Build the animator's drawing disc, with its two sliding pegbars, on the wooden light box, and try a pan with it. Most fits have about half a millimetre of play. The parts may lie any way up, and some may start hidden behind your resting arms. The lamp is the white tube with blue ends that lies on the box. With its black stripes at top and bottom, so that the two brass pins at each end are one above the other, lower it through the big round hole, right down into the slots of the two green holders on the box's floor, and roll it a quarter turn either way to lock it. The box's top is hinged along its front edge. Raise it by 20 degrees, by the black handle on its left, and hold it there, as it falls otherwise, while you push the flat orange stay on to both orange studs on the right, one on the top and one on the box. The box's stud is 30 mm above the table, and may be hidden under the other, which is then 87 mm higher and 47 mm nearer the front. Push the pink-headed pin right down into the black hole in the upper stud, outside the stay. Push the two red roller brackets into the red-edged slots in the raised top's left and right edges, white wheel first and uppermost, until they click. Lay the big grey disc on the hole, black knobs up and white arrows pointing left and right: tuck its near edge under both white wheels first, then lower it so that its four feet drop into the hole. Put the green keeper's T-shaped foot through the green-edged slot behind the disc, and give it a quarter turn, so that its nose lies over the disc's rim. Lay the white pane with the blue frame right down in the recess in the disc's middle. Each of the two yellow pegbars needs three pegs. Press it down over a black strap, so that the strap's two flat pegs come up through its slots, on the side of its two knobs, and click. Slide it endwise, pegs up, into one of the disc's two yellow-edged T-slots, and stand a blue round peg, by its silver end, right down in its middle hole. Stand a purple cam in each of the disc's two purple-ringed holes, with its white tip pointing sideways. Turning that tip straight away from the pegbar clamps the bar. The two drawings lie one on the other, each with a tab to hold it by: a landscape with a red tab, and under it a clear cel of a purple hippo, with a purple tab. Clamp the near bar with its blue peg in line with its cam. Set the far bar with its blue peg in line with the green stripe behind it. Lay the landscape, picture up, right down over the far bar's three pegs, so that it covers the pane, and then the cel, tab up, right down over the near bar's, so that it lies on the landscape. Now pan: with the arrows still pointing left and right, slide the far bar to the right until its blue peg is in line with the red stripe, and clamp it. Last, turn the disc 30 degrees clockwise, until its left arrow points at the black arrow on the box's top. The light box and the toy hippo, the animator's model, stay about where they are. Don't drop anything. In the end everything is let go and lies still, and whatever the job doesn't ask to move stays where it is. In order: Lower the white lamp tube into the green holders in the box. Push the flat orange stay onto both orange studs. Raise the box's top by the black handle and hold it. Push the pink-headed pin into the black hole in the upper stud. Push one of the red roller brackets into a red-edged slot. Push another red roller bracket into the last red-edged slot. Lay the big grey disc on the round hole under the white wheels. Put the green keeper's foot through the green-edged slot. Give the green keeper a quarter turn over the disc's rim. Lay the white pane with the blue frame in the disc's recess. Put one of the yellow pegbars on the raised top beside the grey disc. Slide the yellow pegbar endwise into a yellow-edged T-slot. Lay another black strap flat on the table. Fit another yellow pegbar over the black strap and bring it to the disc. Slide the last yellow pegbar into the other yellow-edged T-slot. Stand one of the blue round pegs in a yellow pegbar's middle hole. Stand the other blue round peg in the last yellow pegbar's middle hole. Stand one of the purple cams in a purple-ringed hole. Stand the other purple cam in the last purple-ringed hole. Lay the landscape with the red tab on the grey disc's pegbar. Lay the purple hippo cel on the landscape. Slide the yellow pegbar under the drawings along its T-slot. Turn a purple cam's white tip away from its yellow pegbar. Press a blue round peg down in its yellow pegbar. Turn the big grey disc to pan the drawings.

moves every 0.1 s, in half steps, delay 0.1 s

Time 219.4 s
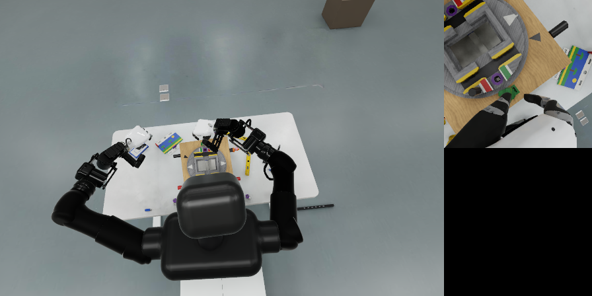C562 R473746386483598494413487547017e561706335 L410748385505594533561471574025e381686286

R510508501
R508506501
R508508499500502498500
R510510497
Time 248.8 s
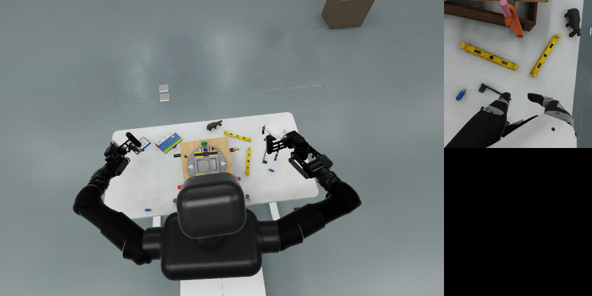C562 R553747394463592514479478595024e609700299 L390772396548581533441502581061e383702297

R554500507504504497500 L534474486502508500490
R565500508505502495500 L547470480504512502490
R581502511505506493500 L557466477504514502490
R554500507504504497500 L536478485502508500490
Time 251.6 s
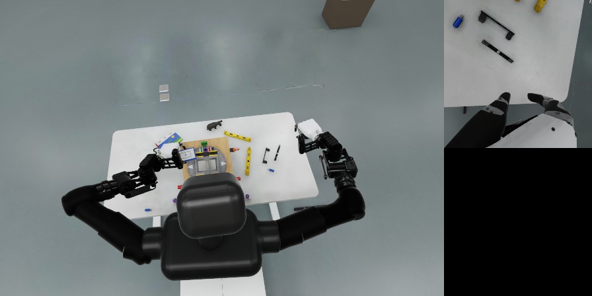C562 R593748399476594524481471594025e612698294 L459748368556582514496486599061e385689295

L545502482502510502490
L558506475502514502490
L573508467502518502490
L545506482502512500490e531476524
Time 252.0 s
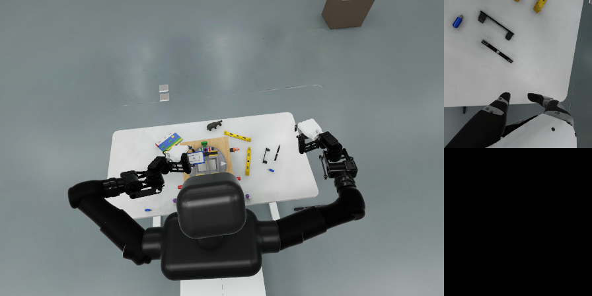C562 R593748399476594524481471594025e612698294 L470748364555583511504484599061e389687301

L541512483502510500490e535474527
L542516483504510502490
L547520478502512502490
L537520483502508502490
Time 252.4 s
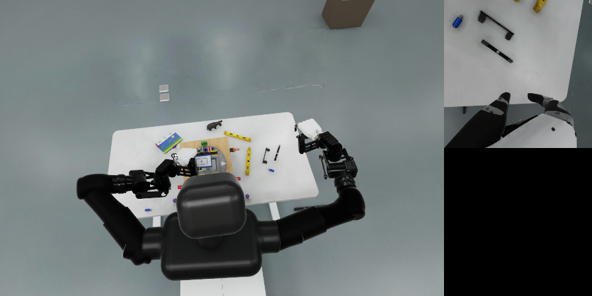C562 R593748399476594524481471594025e612698294 L479750360556583509512482598061e395684306

L526516487500506502490e530486520
L513516494500502500490e528484516
L506514503506498501490
L501518504506496501490
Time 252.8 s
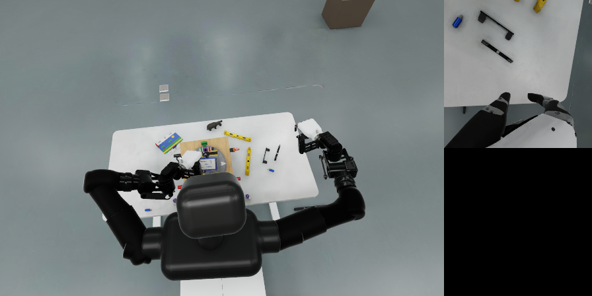C562 R593748399476594524481471594025e612698294 L482753359556583509514480597061e400684310

L502518500
L500516498500498500490
L500514502502498500490e517498510
L500516502502498502490e521496513
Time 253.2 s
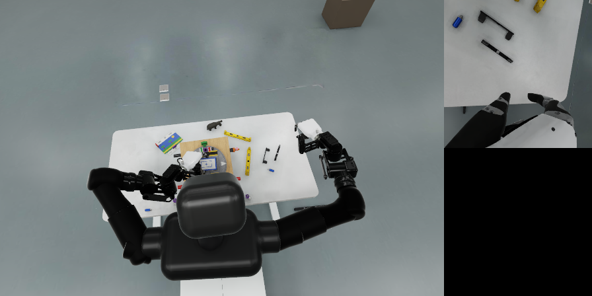C562 R593748399476594524481471594025e612698294 L482756360555582513511478597061e402685312

L501512504504498502490
L502508502
L502506498
hold
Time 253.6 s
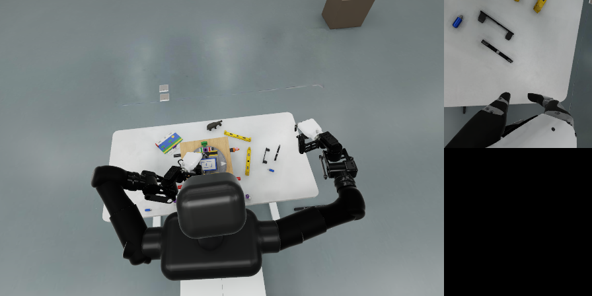C562 R593748399476594524481471594025e612698294 L482758360554583515511476596061e405684313

hold
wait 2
L500504502
L499506504500498498490
L499510504
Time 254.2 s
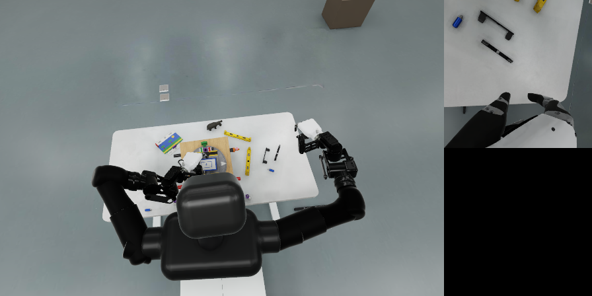C562 R593748399476594524481471594025e612698294 L483758360555582515510476596061e406685314

L499512504
L499512504
L500512502
L500512502
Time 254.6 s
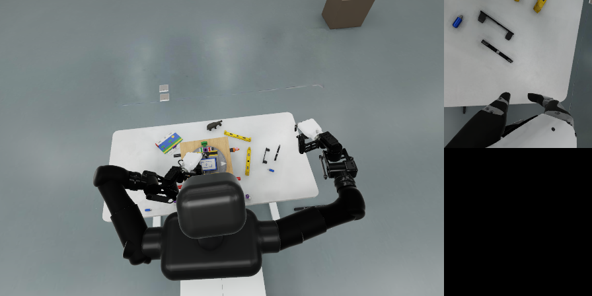C562 R593748399476594524481471594025e612698294 L482760361555582515509476597061e406686314

L500512502
L498512502
L498510502
L498508502
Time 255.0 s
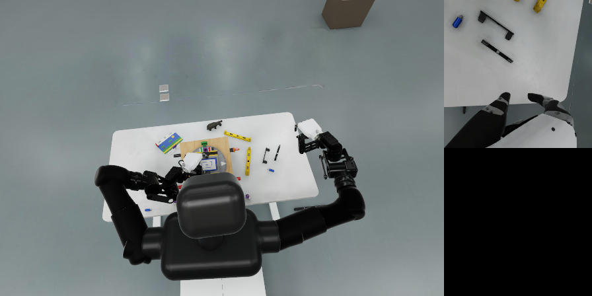C562 R593748399476594524481471594025e612698294 L482762362555582515510475596061e406687315

L498506502
L498506500
L500500500
hold
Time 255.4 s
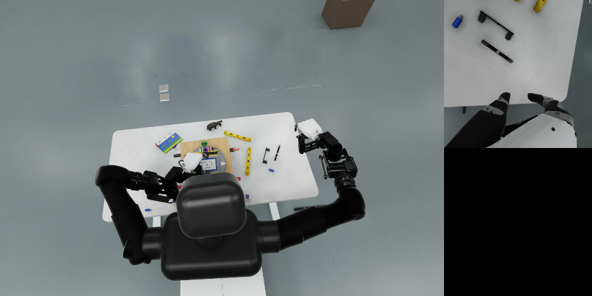C562 R593748399476594524481471594025e612698294 L482762362555582515510475596061e406688315

hold
hold
hold
L500500500500500500524
L500500500500500500524
